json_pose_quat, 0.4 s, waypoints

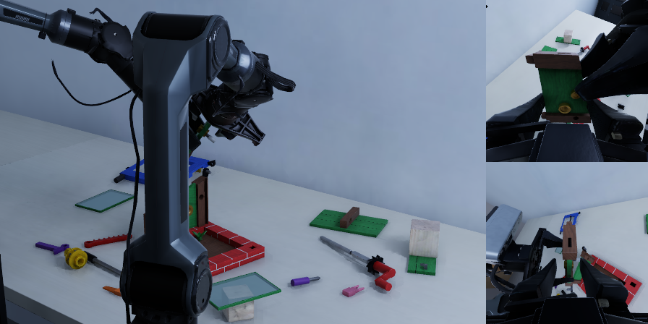R 373 -35 239, 42 76 -50, 45 -65 -62, 43. L 375 1 208, 37 -56 -74, -83 -56 0, 76. Camera -577 -894 577, 73 61 -31, 64 -77 0
{"right": {"position": [0.373, -0.035, 0.239], "rotation": [0.401, -0.857, -0.120, -0.300], "gripper": 0.043}, "left": {"position": [0.375, 0.001, 0.208], "rotation": [0.170, 0.822, -0.440, 0.318], "gripper": 0.076}}

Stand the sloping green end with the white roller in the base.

{"right": {"position": [0.374, -0.036, 0.240], "rotation": [0.399, -0.859, -0.112, -0.299], "gripper": 0.000}, "left": {"position": [0.375, 0.002, 0.207], "rotation": [0.174, 0.822, -0.439, 0.318], "gripper": 0.035}}
